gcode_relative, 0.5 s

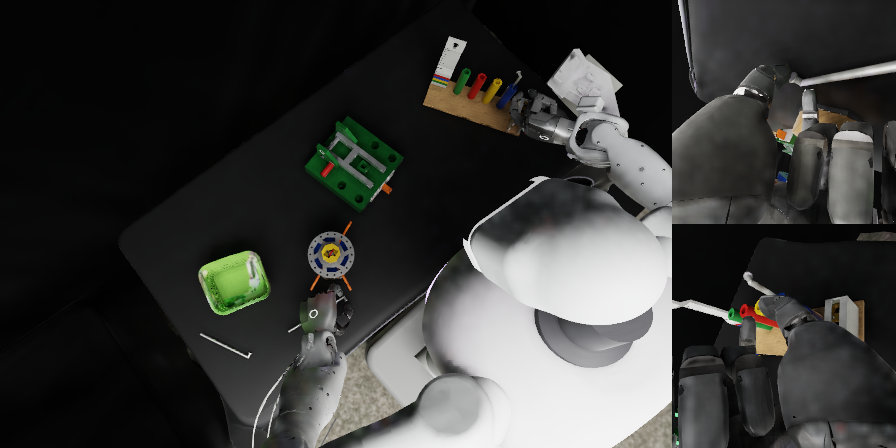R 387 -428 161, 89 -42 -19, -43 -90 0, 14, tips -40 -84 193, -38 -105 192, -22 -78 94, -2 -80 88, 17 -86 79. L 249 226 12, -3 -40 -91, 100 -7 0, 22, tips -50 81 189, -50 113 190, -27 82 91, -7 83 86, 12 89 76. Camera 222 258 1208, 16 -11 -98, -59 -81 -1

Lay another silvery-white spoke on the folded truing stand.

T1 G91 G1 X0.0 Y0.0 Z0.0 A0.0 B0.0 C0.0 S16.2
T2 G91 G1 X-0.3 Y0.1 Z-3.9 A0.0 B0.0 C0.0 S21.2
